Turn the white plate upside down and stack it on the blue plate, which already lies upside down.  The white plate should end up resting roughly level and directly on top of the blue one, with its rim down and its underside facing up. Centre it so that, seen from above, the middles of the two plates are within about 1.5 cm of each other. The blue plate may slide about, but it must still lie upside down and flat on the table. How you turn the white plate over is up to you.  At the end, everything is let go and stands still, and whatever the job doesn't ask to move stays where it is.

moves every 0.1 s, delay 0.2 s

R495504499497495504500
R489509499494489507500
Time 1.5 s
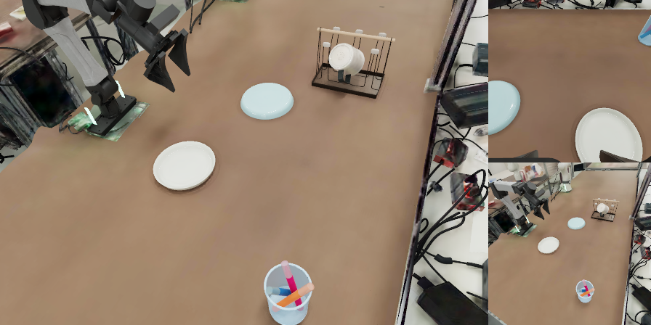C548 R443639445566567466456499410074

R477519496490480514500
R466530494487474520500
R458542493485470526492
R456549494484467530492
R459550494484466531494
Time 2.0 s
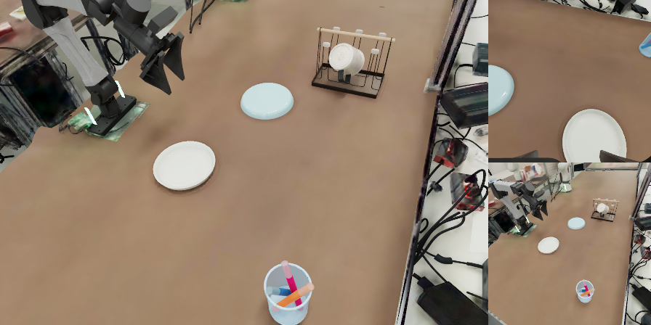C548 R438641442565569469471485406071

R461548493483465531500
R465546492483465530493
R468546491483465530500
R471546490483466530494
R473547489483468530500
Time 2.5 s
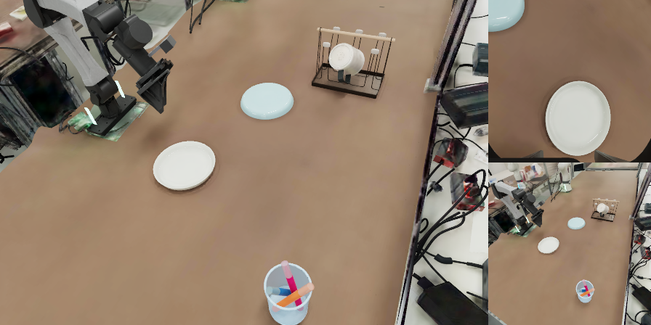C548 R426656438551582476517463409059

R477546489485471528500
R482543490486474526500
R487533492490481519500
R491525496493486514500
R494516498496492509500
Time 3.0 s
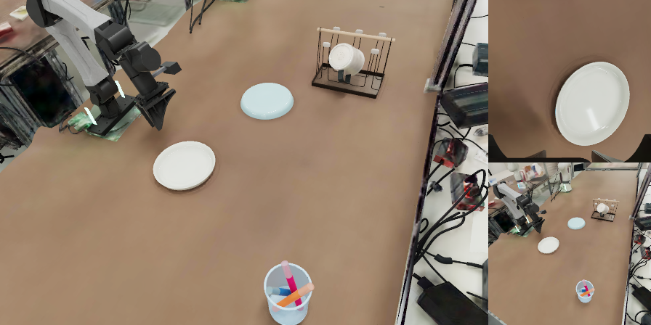C548 R418671436533592476558461429055

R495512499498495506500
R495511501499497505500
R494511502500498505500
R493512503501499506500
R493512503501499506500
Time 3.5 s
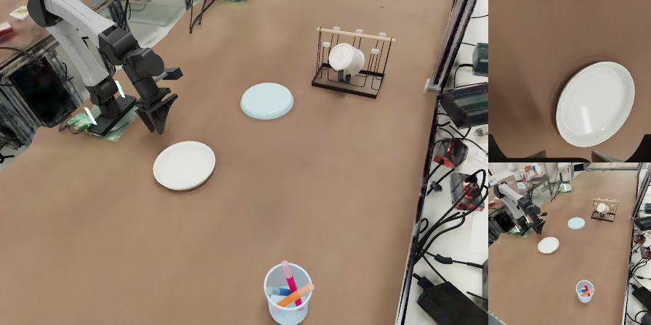C548 R417673434530592474566461436055

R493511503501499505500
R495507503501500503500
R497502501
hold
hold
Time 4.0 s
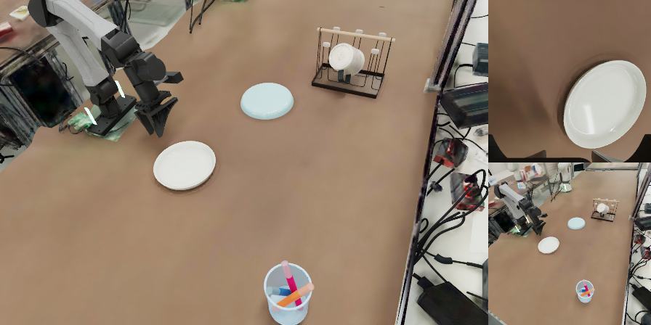C548 R416676435526593475568464437055

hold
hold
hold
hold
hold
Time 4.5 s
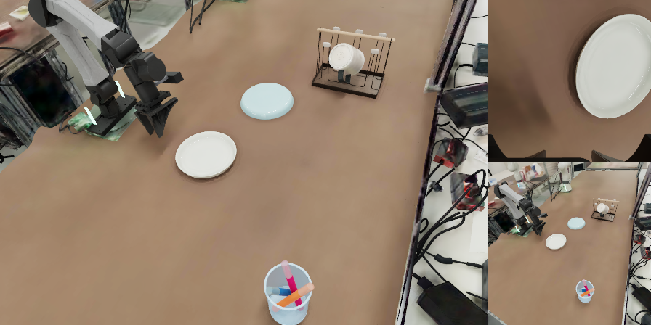C548 R416676435526593475568464437055

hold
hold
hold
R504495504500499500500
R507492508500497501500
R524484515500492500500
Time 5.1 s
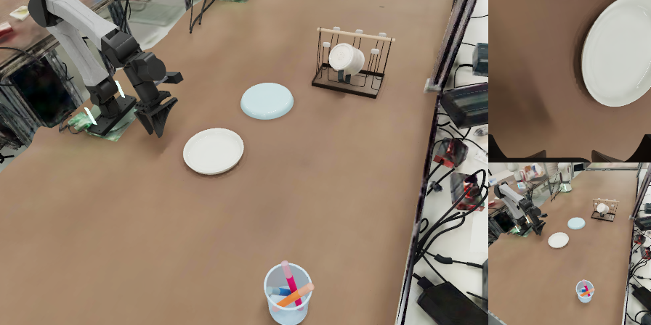C548 R415676435525594475569465437055

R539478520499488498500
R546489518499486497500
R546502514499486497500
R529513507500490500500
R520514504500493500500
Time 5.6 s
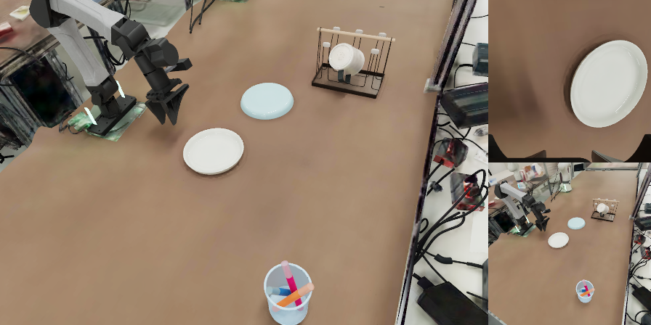C548 R427671441529593479577464447055

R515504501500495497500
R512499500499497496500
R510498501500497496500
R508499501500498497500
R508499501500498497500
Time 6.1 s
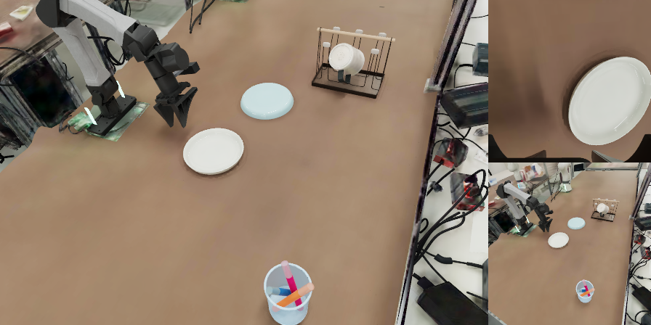C548 R431676442528594481581466452055

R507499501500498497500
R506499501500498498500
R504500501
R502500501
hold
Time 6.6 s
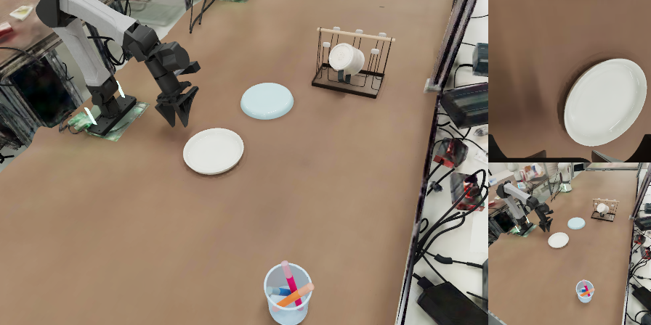C548 R433675442530593480581464453055

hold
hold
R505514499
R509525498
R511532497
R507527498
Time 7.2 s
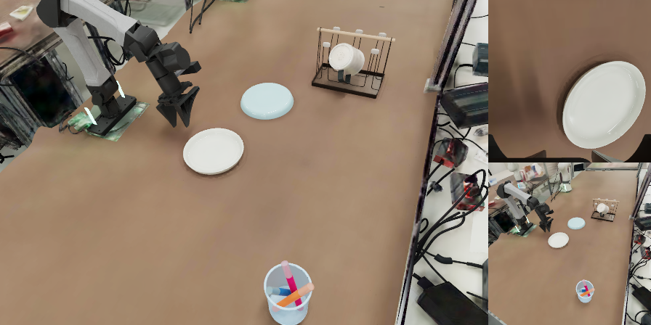C548 R434677442530593481581464454055

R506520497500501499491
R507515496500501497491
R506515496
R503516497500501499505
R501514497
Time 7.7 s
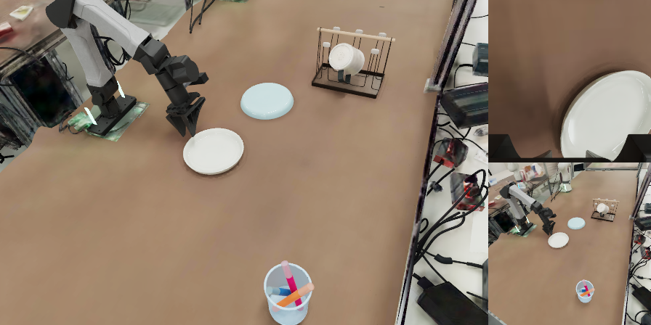C548 R438686441530593481581465454044

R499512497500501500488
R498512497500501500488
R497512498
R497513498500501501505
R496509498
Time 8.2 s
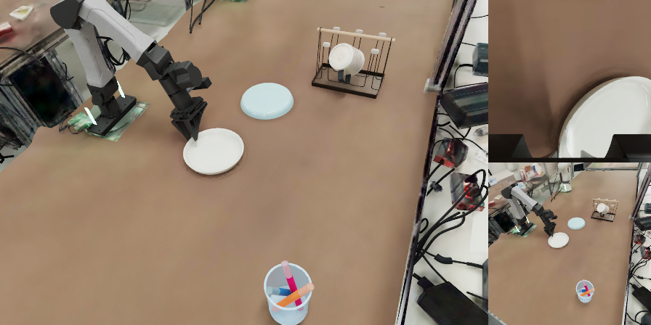C548 R440690441531593481581463454032

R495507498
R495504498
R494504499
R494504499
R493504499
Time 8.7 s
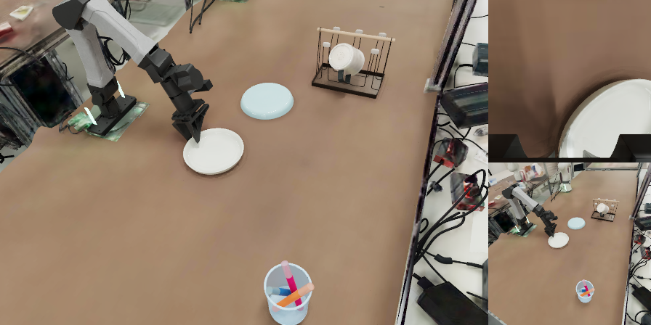C548 R441692440532593481581463454034

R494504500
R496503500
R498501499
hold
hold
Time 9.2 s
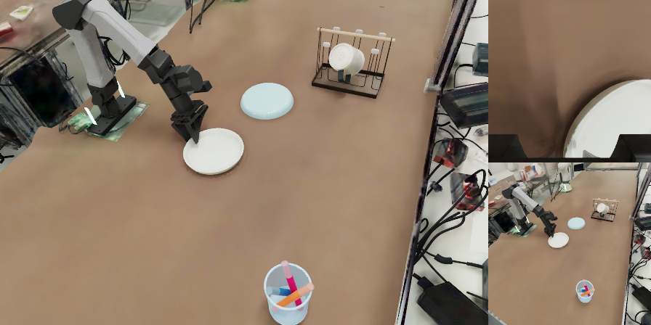C548 R439693441531593482581464454034

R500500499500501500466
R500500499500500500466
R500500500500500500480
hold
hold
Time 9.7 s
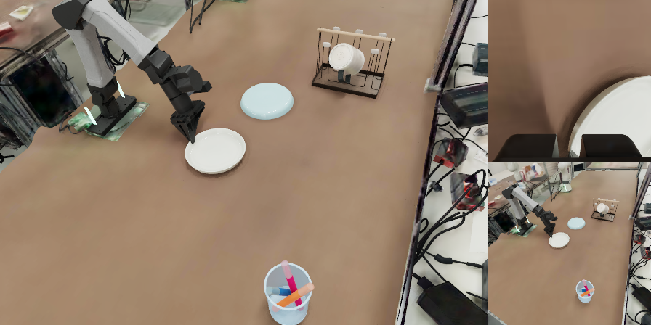C548 R439693441531593481581464454001

hold
R497493501501502501499
R494486503502504502499
R500465507504512497499
R510443510504519490499
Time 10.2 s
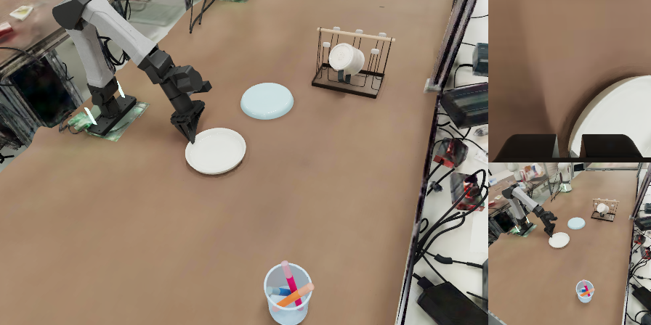C548 R439693441530594482581465454001

R527427516507530478499
R539421522509537469499
R544426526514541465499
R543433528519542464499
R543438528524541464499
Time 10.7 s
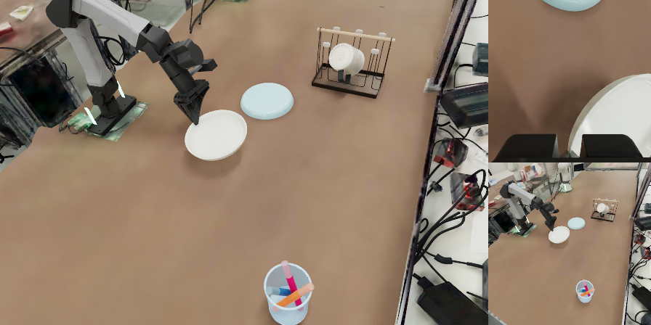C548 R447675446542589480559457432001

R545439527527539462499
R548437527530536459499
R550436528532534457499
R551436529536531457499
R553436531538527456499
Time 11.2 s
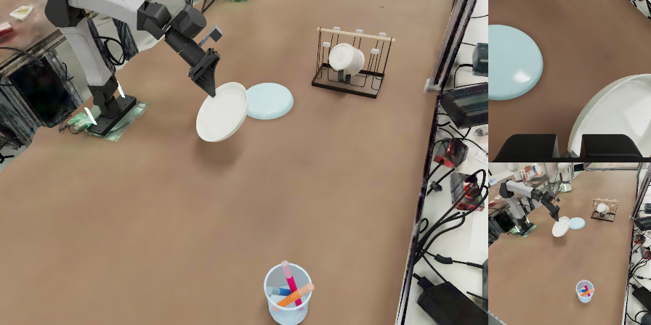C548 R462659456563574479505469405001

R553437531541523456499
R552438533544520456499
R549444534547515457499
R546451535549511459499
R543459535550507462499
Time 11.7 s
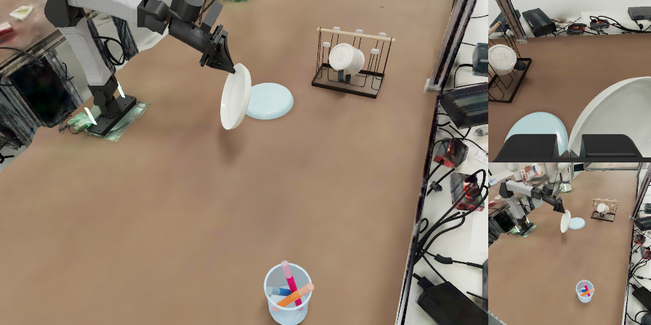C548 R479646465585550481468518407001

R543463535551504463499
R541469536552500465499
R538472536553497466499
R535476534553495468499
R533477533551493469499
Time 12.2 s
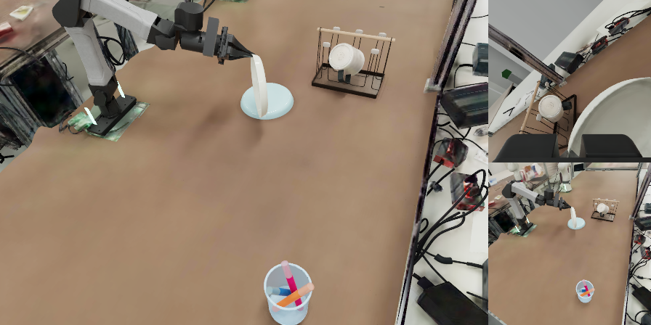C548 R494642474597523490475576440001

R527480529544492473499
R522483526538492477499
R515483520527493483499
R511491519519493489500
R506492518512494494500
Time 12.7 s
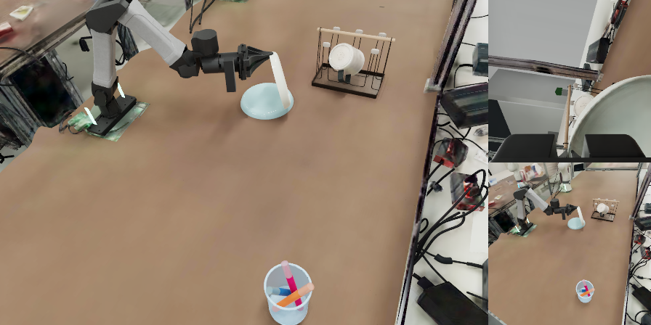C548 R507646482600500497500599486003

R504489516507495495500
R502480510504497494500
R502477507503498493500
R502478506502498493499
R502478506502498493499
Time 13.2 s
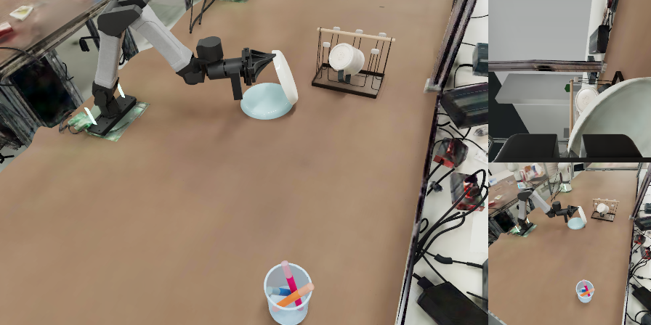C548 R508650485600499501501600499001

R502480506501498494499
R501485505501499495499
R500492503
R500497501
hold
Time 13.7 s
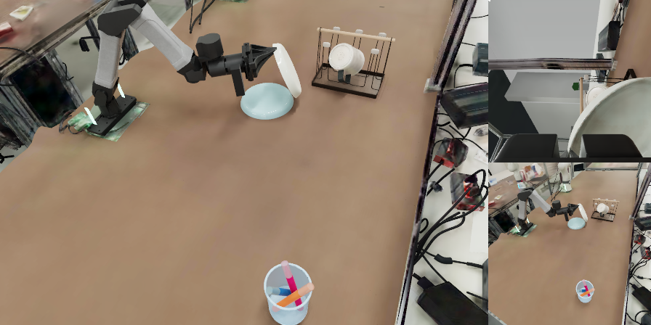C548 R509645486600493502507600500001

hold
hold
R499513502
R498526504
R497533505
R496541503499500503499
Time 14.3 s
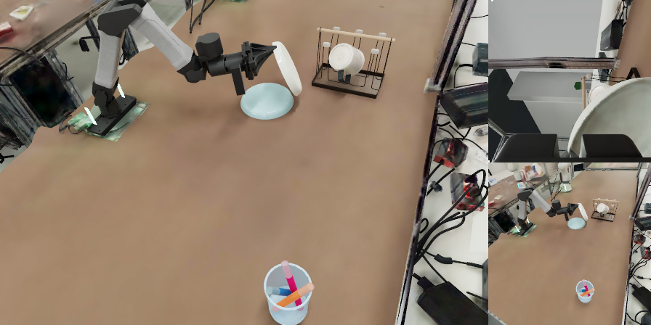C548 R509644487600491503509600501001

R495537500500501504499
R495526498
R494514498499501501514
R494508498499501501507
R490511498499501505515
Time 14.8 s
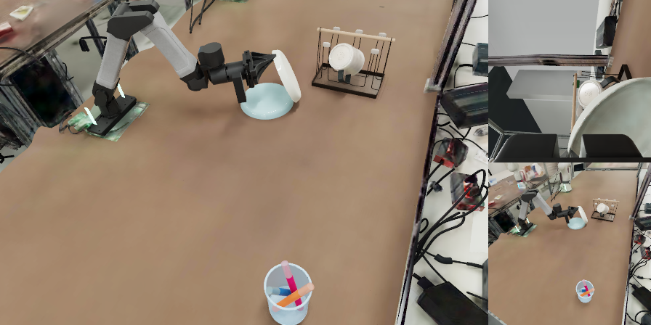C548 R509652488600491504509600501001

R486514497499501509500
R479517497499501514520
R476517496499501519507
R472525495498501523514
R469536495498501527506
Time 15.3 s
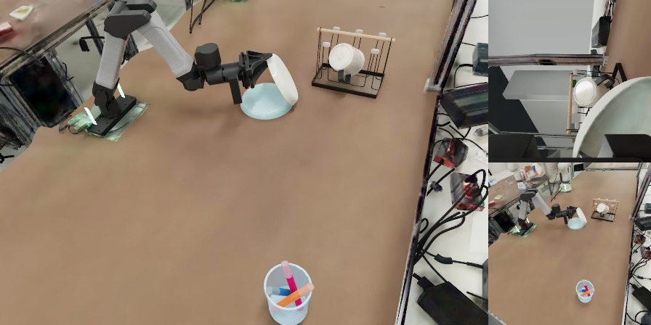C548 R505654489600496504504600501024

R467551495498501530512
R465561494498501532506
R472553493498501526500
R473556493497501526504
R473557493497500526500
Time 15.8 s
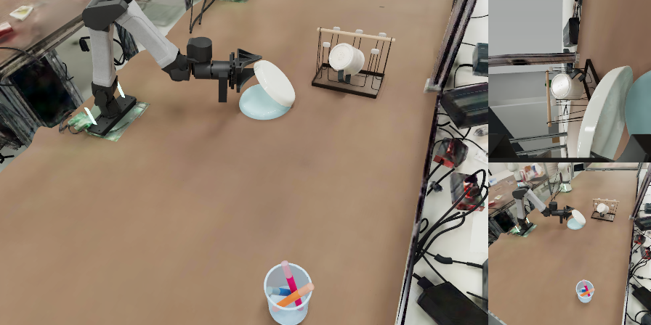C548 R496660489598519504481598501042

R475548494498500523500
R475547494498500523500
R477544495498500523500
R478541495498500522500
R479535495498500524500
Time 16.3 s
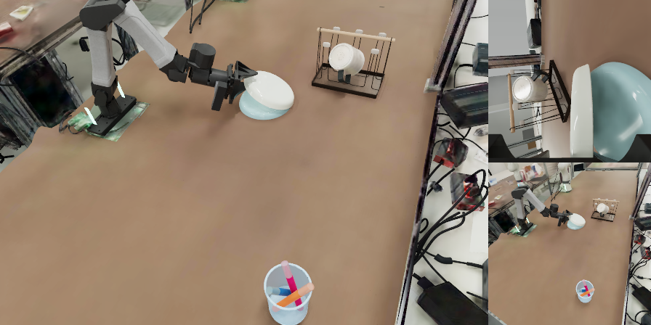C548 R490673488591541503459591500047

R481527494498500525500
R483520493497500522500
R481517493497501522500
R477518493497501523500
R476518494498501524500
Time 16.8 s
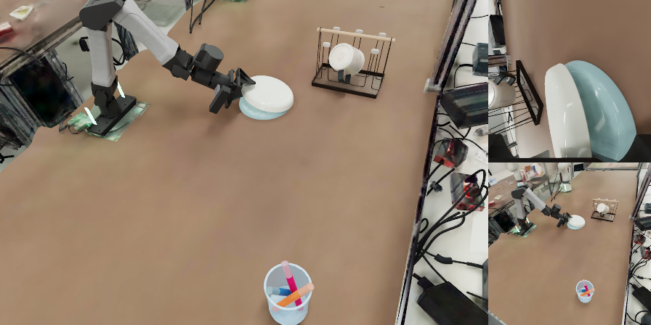C548 R487681489580560504440580499047

R475517494497501526500
R474516494497500529500
R475516494497500525500
R476519495498500520500
R474526496498500517500
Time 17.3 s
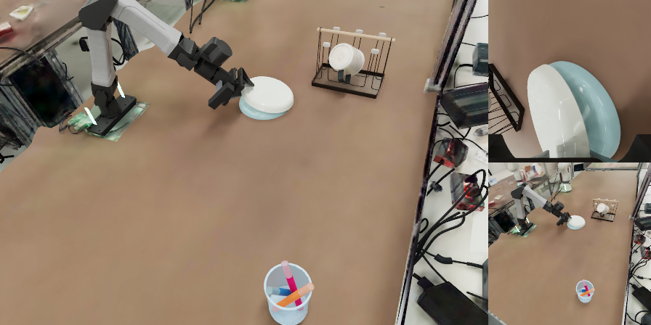C548 R485681488566575504425566499047

R475528496498500515500
R481523496498500511500
R485520495498500509500
R487517496498500507500
R490513497499500506500
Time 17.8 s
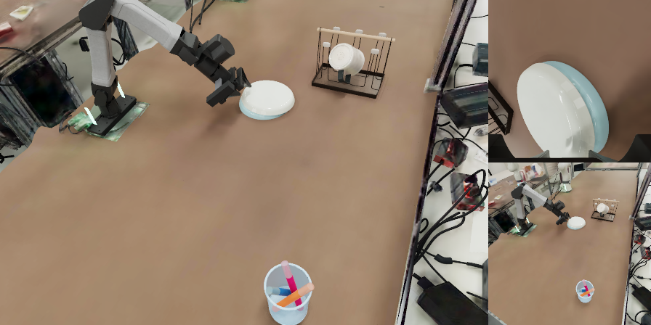C548 R482682488558581503419558498047

R493508497499500503500
R496505498
R498503498
hold
hold
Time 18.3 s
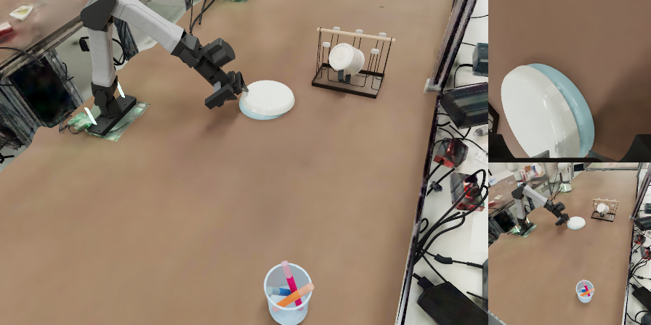C548 R479686487554584502416554497047

hold
R502498500
R502498500
R502498500
R502498500
R502498501
R501499501
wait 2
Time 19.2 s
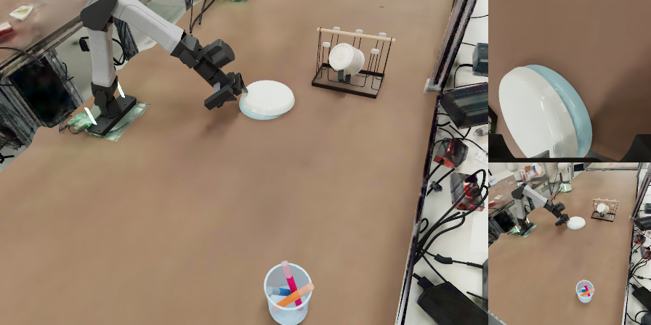C548 R479686487553585502416553497047

hold
R503500497500500507500
R505501493500500514500
R504504493500500515500
R498506494499500513500
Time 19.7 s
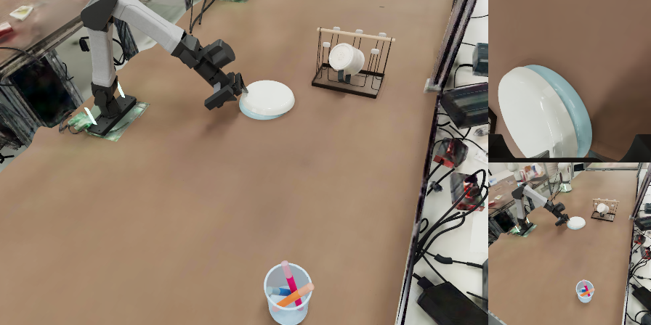C548 R479687487551586502414552497047

R485510497500500511500
R481511499500500509500
R485507498500500506500
R486505497499500504500
R483506496499500504500
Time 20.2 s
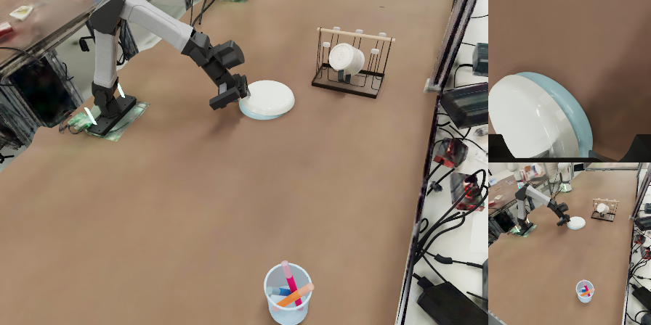C548 R480688485543590502410543498047

R481506495499500504500
R483505496499500505500
R485504497499500505500
R487504497499499505500
R487503497499500505500
